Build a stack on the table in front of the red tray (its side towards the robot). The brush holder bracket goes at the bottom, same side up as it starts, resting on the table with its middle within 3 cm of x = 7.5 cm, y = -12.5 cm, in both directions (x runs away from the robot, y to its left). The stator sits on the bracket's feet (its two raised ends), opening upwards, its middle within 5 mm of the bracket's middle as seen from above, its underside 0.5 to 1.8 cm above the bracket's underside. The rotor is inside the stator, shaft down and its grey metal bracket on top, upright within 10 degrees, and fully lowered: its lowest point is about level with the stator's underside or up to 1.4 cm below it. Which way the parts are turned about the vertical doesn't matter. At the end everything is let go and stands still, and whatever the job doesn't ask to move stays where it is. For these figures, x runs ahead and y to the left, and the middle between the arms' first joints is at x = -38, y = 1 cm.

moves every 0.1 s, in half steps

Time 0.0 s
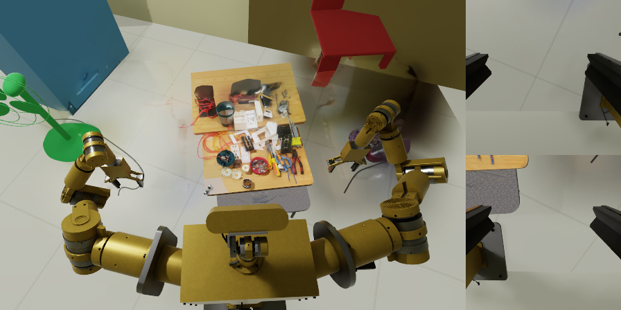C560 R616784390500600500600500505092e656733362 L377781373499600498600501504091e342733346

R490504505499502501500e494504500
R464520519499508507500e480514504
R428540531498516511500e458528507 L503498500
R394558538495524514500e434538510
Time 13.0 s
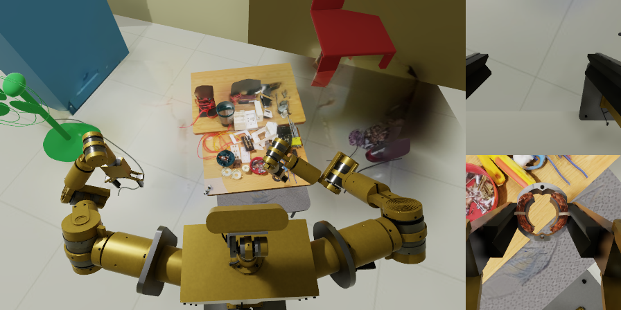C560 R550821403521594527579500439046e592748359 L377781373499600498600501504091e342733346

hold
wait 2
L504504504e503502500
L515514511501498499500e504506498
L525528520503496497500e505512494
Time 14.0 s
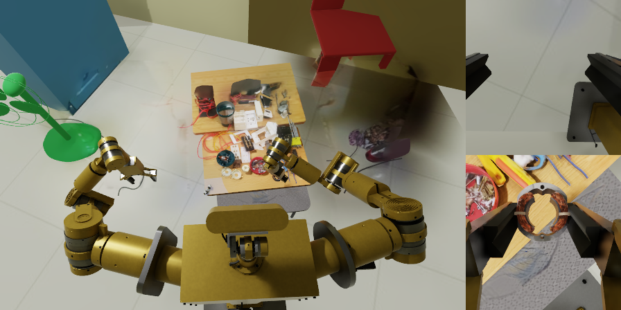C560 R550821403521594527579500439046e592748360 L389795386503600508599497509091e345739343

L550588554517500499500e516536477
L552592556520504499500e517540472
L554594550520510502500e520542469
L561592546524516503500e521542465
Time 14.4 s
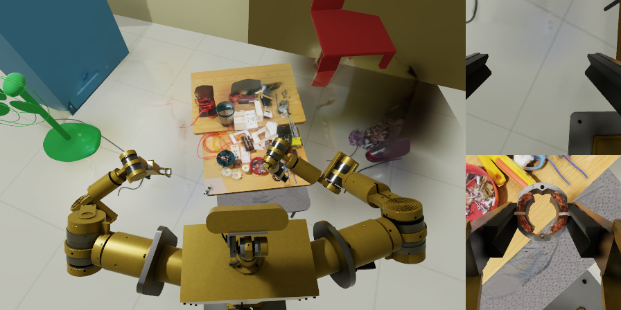C560 R550821404521594527579500439046e592748360 L401813401503596526600495504091e349747338

L569588537526522502500e520542461
L579582524526526502500e519542458
L588572508524530500500e521540457
L601564490523536499500e519536455
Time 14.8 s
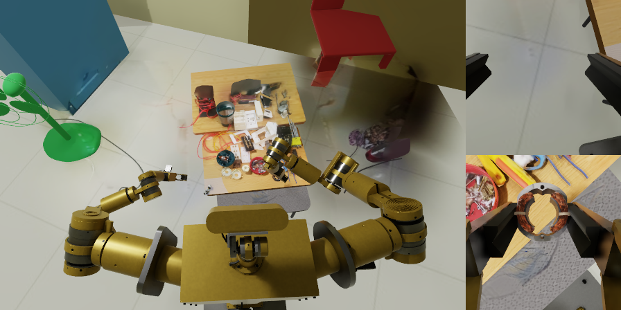C560 R550821403521594527579500439046e592748360 L419827408511589545598497482091e353756329

L608554474521536498500e517534455
L607544460518536498500e517530458
L605536450517536496500e515526460
L597528445513532495500e511520464
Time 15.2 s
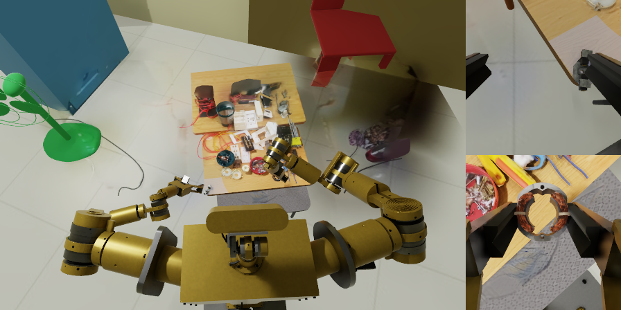C560 R550821403521594527579500439046e592748360 L442835401527581553590500456091e356761321

L580520446510526495500e509516470
L559512456508520497500e508512477
L533510470504512498500e505506486
L512506487e504502496
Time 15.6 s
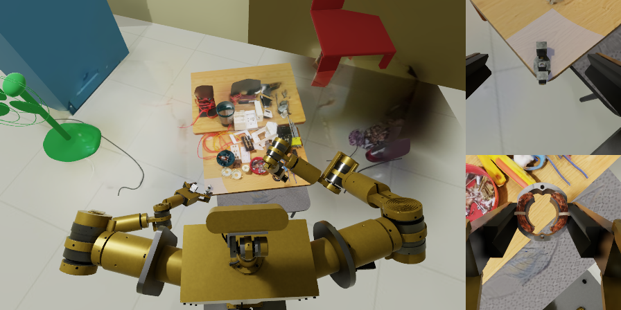C560 R550821403521594527579500439046e592748360 L453837394535577553583501445091e357763317

L501502496
hold
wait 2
L503512500499498501494
L504524501499496501494
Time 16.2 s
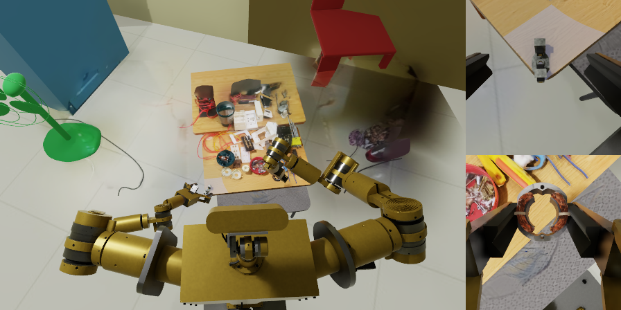C560 R550821403521594527579500439046e592748360 L453839394534578553584501445088e358764316

L507526501500496500489
L507524498500496500489
L504526498499498499489
L504528501499500499489
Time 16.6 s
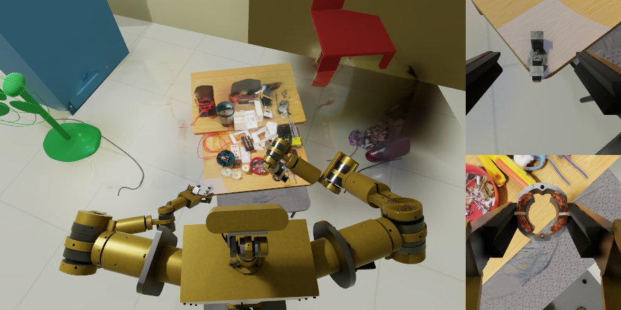C560 R550821403521594527579500439046e592748360 L454843394533577554585500447074e360765315

L500520503499500501489
L500508500500500500489
L501502501500500500489
L500502500500500500489
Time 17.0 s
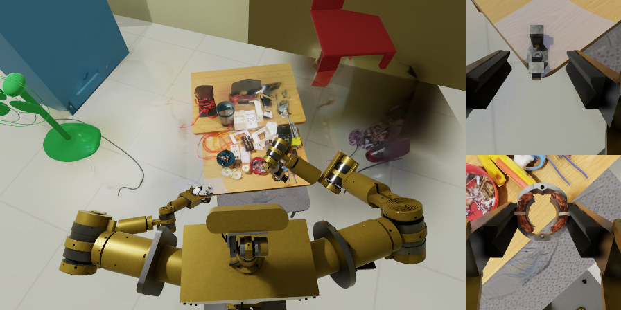C560 R550821403521594527579500439046e592748360 L455846394533578553585500447055e361766315

L501498501500500500489
L499500499500500500489
L500498500500500500489
L499502499500500500489
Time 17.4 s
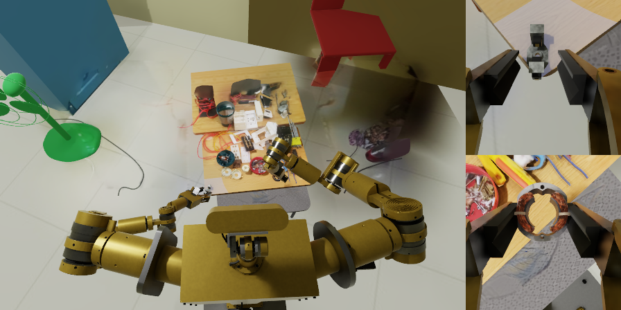C560 R550821403521594527579500439046e592748360 L455846394533578553585500447038e361766315

L501498501500500500489
L499500499499500501489
L501498501501500499489
L500500500500500500489
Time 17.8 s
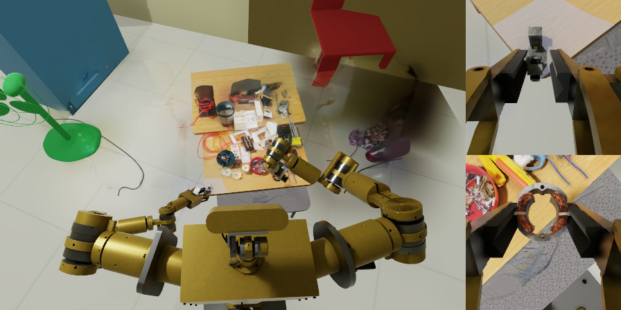C560 R550821403521594527579500439046e592748360 L455846394533578553585500447022e361766315

L499502499499500501489
L501498501500500500490
L500500500500500500492
L500500500500500500492
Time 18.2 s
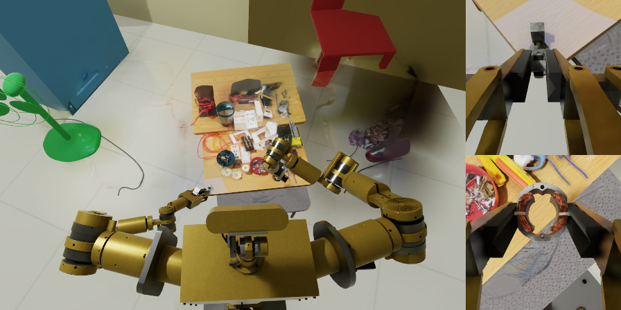C560 R550821403521594527579500439046e592747360 L454846394533578553585500447014e361766315

L499500501500500500495
L500500500500500500495
L499484501500500500504
L499466501
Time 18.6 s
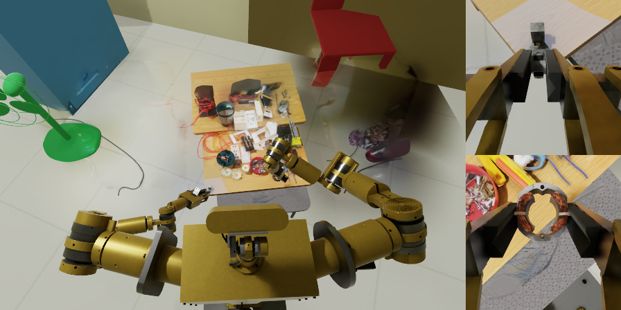C560 R550821403521594527579500439046e592747360 L455845393533578552585500447014e362766316

L527452506501504499500
L554446509501508499500
L566440511501508499500
L568438511501508499500
